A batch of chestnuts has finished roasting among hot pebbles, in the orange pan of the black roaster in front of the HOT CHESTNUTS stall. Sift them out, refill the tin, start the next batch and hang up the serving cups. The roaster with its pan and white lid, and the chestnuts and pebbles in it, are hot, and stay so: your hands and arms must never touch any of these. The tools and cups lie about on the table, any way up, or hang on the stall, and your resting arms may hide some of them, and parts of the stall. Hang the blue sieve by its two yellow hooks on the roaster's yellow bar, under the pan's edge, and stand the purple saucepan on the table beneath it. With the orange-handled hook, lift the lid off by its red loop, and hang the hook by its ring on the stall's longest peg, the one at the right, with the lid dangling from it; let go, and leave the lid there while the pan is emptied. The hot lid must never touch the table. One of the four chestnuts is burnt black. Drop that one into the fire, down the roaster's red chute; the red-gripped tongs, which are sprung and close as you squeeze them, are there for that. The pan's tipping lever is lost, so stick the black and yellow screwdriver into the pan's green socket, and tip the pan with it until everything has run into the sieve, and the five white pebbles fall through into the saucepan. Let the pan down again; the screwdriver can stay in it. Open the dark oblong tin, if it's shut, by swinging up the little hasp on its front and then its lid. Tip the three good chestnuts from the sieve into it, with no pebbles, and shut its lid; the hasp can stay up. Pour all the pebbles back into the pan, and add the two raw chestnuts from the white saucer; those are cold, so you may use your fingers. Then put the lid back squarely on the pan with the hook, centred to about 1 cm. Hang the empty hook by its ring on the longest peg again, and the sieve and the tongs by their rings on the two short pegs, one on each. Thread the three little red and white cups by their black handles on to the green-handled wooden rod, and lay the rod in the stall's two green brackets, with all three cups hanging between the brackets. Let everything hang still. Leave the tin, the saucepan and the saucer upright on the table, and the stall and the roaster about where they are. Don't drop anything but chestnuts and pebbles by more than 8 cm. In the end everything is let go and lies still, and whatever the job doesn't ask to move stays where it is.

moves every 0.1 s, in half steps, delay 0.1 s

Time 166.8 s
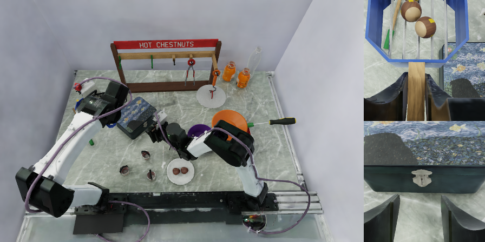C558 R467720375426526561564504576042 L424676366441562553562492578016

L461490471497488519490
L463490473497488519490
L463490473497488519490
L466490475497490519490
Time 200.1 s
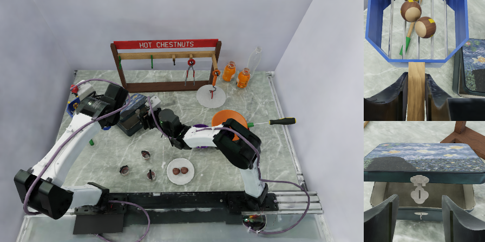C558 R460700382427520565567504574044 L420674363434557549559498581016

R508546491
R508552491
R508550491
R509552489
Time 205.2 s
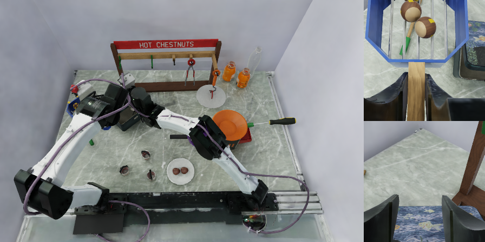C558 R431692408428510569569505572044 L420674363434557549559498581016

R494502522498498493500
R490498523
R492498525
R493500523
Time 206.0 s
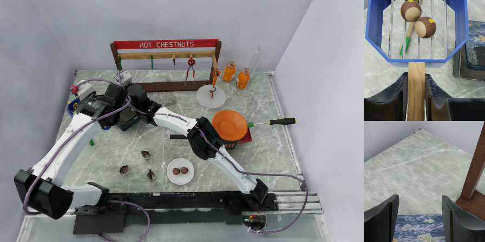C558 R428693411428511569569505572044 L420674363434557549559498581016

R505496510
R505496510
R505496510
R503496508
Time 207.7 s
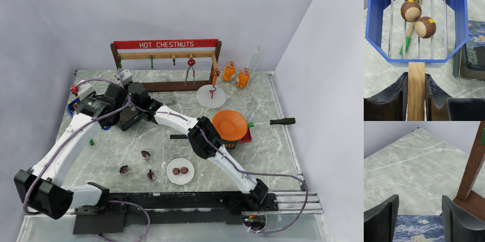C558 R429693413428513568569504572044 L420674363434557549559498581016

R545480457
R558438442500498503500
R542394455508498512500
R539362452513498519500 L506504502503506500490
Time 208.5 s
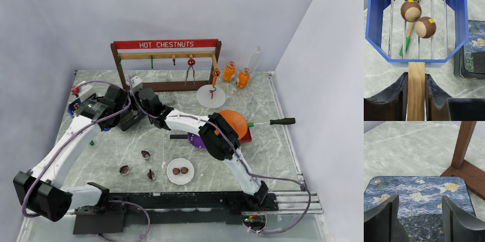C558 R443694401429521567569503573050 L420675363435556551561498579016

R545456449526472491533 L540516511512530489490
R545450449532464488506 L546516514515534486490
R544444453537460488500 L555510519517542483490
R548446457540460487500 L563508523519546482490
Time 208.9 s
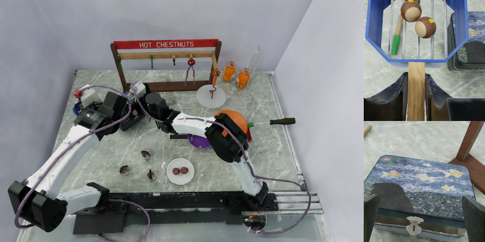C558 R448695393422523559559493581088 L423678362443556560569493572016

R548452460539462489500 L570502524520552480490
R543458460536464489500 L577496524521556479490
R538462462535466491500 L580492524521558479490
R537466463532468491500 L580490524520560480490
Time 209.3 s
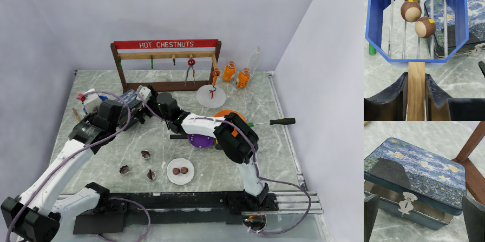C558 R455695389415524548543477587088 L429680363461555574581484556016

R545472457533466489500 L577492524516556482490
R551478451535464488500 L571492522514552483490
R557486438537460488500 L565498522513550485490
R556494432540458487500 L559502520512548486490
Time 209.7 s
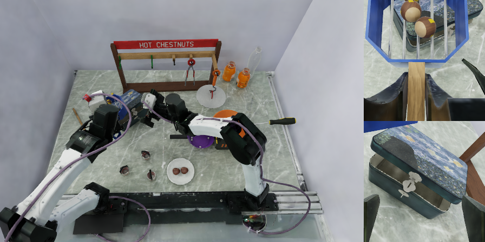C558 R463698384411526537527463589088 L437681364482554582591477535016

R551502423542456486500 L561508519509550487490
R550508419542456486500 L562510520509552487490
R535500435532466491500 L554502518511544488490
R537502437532466494500 L551508518509544489490
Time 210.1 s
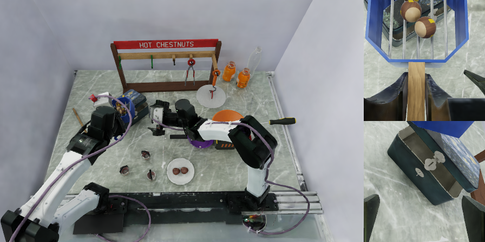C558 R471703374408531524505449586088 L442686365499556583595474519016

R540508436532468494500 L551510518509546489490
R541510440527472494500 L544508517511540491490
R540510442525472493500 L544516517509546492490
R536502446525474495500 L544522517509552492490
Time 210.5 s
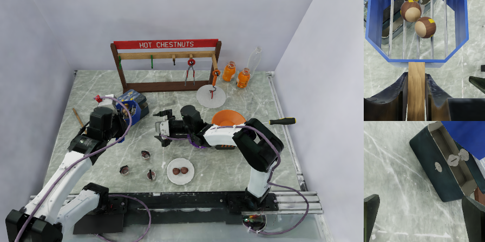C558 R477708367407534515491440579088 L445691366512558580596473505016

R532500457518480497500 L541528520509558492490
R523500467511486499500 L537532519510564495490
R514494481506490500500 L535528517514568496490
R513494485502494501500 L532522518521572497490
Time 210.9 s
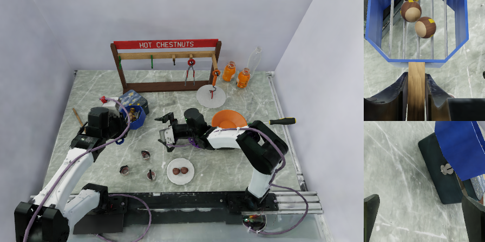C558 R480709363407535510483433572088 L446699368526562574596473489016

R513496485 L528516517525574498490
R513496485 L524514515530574499490
R512496486 L522518506528574501490
R508494491 L520524499528572501490
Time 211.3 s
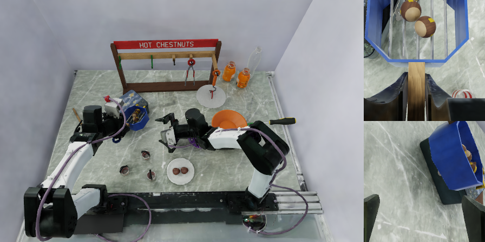C558 R481709362407534509482433572088 L446704371543559568590477463016

R504498495 L519530490526570501490
L520536483523568501490
R500506500 L521542476521568500490
R500504500 L522546469517566499490
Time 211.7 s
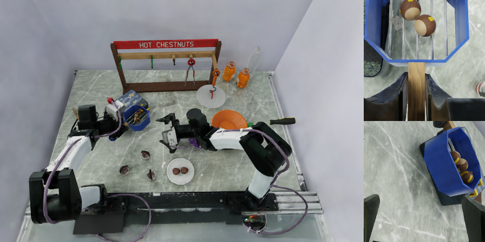C558 R481707361406534508482432571088 L445707374557554562578489438016

L523556459510564498490
L525564450504562498490
L524568442495554496490
L522572435488546495490
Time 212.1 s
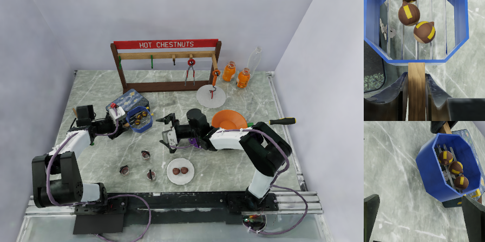C558 R481708361406534508482432571088 L447712374572548550554505416016

L519566439484532494490
L517532465501526490490
L520512483509518487490
L519510487507512485490
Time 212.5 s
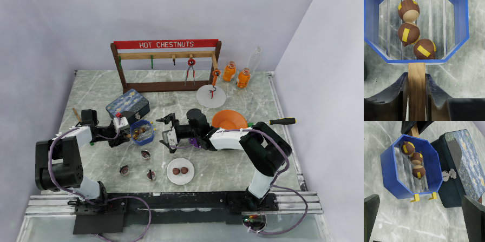C558 R481708361406534508482432571088 L447723368574556537546498411016

L520508489504510483490
L521500491506508481490
L520498496506506481490
L520498496506506481490
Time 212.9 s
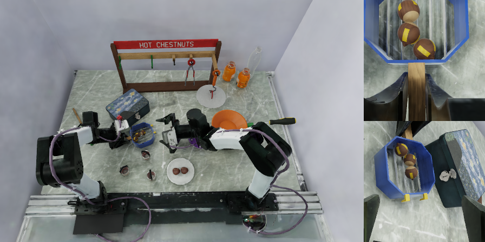C558 R481708361406534508482432571088 L447726367575556536544499410016

L519502493506506481490
L519504493503506481490
L518504489502506483490
L516502488502506486490
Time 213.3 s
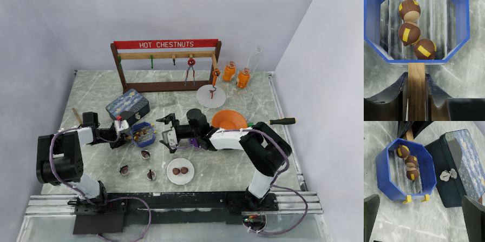C558 R481708361406534508482432571088 L447727368576554537543500410016

L516502485501504487490
L514502483499504489490
L513502485499504489490
L513502485496504489490
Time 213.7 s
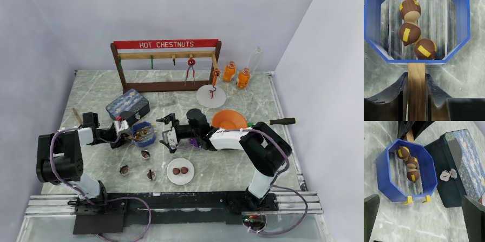C558 R481708361406534508482432571088 L448727368577552537543501410016

L510502485495504490490
L509502487495502493490
L506502490495502496490
L504500493
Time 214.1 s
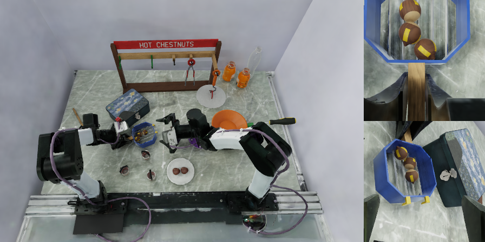C558 R481708361406534508482433572088 L449727367579549536542500409016

L501500496
hold
hold
hold
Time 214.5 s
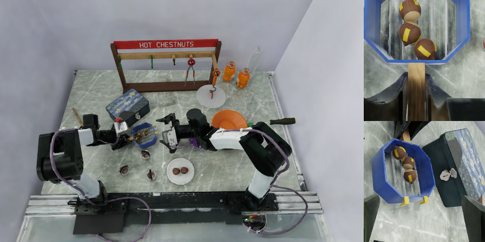C558 R481708361406534508482433572088 L449727367580549535541499409016

hold
hold
hold
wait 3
R498502511493510502460 L500502494497500500525
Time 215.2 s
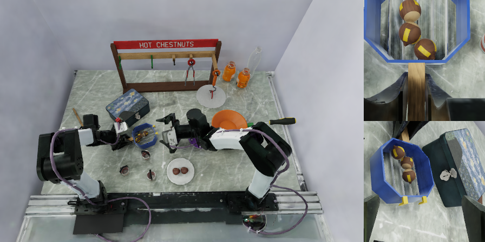C558 R481708361406534508482433572088 L449727366580549535541498409016

R496502520485520502460 L502504486494502500525
R491506529479530503463 L494492476493504499523
R486500538476536506490 L484478473497506500500
R474496539474538509494 L465452483504504501500
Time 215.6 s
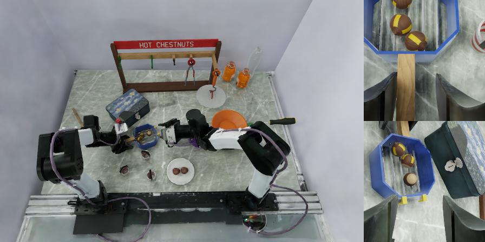C558 R482711363408537514488440579043 L449728363581550531540492409040

R469490539474540512500 L449426498513500501500
R474484533482532511500 L458426509518500500500
R474484533482530511500 L456426520527500502516
R475484534482532511500 L456430526531498504516
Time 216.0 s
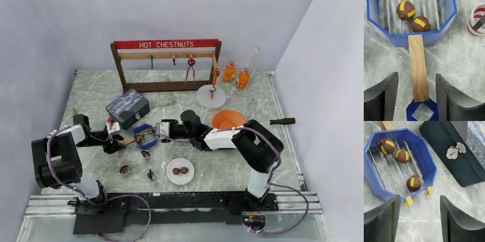C558 R479713366411539524502451587040 L442722361579552533541494409042

R472482532484528510500 L454434534534496503512
R471488530478532510500 L461438545546494508500
R470494532474536509500 L472444550553496509500
R468500536469540508500 L477450554562496511500
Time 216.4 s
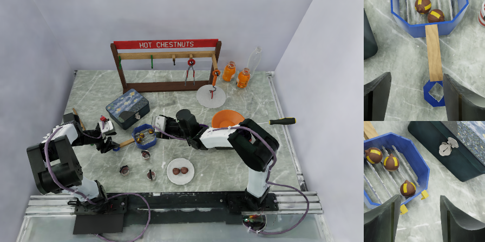C558 R475713370414540532516460590040 L435716363576551540544505410056

R471506536468544506500 L474454557565494511500
R473508534465544507500 L473458556566492512500
R474508536465546507500 L470452562570492514500
R473508534465546507500 L470446564572492515500
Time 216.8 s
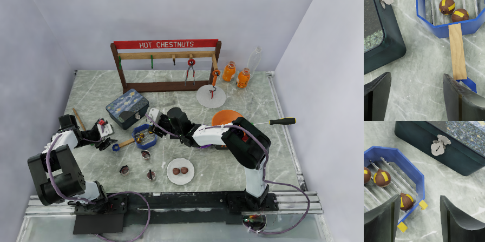C558 R470714375420544541534475591040 L433713367571546553545529415056

R475508534465546507500 L468440567572494515500
R475510531466546505500 L466436566573494516500
R475508531466546505500 L466432563575494518500
R470502532471540506500 L469430557575494518500
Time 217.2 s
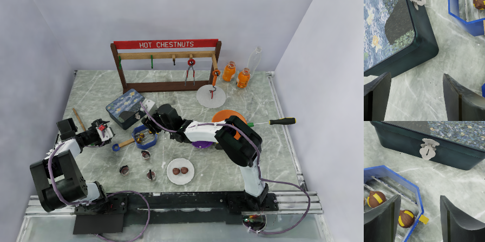C558 R465716381429550549553491585040 L429711373565535567546552428056

R467494532475536507500 L471428554576494519500
R476492524485526505500 L476434546561496516500
R479490518490518505500 L477442538556496515500
R478490516495514506500 L478444534552496513500
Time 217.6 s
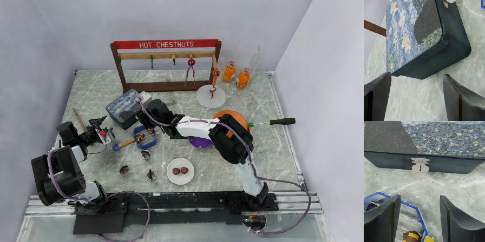C558 R460716386436554554566503575040 L426708378561520577544572447056

R478488513498510506500 L485456524543496511500
R480492511500506506500 L487466518534498506500
R485496508 L490464515530498508500
R485496508 L490474515526498507500
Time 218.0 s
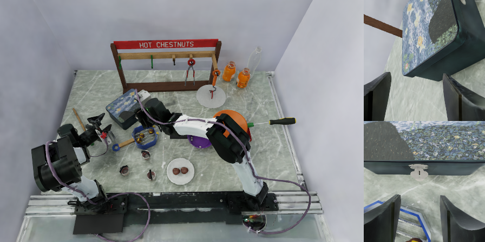C558 R458717387437555555569506572040 L424708381559513580543579456056

R485492508 L493478508520498504500
R485492508505502504500 L493474505517498504500
R484490510506502502500 L495470503516500503500
R484494510506502502500 L495470503516500503500
